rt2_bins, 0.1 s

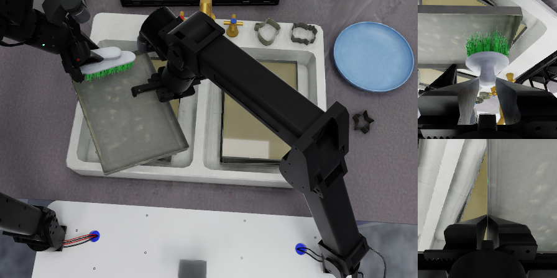R 303 77 117, 0 31 -95, -44 85 28, 2. L 339 209 215, 23 -45 -86, 88 48 -2, 23. Camera -14 -32 816, 31 2 -95, 7 -100 1

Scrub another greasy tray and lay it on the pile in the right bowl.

0 128 128 128 127 128 128 255 128 128 128 128 128 128 255
